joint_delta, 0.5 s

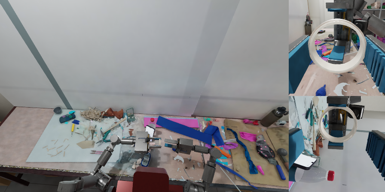R joints 129 -105 108 89 64 -101 29, 395 -110 240, 17 98 -9, -2 9 100, 64. L joints -108 -99 116 -84 -87 63 75, 395 -60 236, -1 -100 7, -100 1 0, 49. Camera -57 12 1205, 67 5 -74, 7 -100 0

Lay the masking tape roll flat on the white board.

R547566401361464576131480 L432719524325550578263494
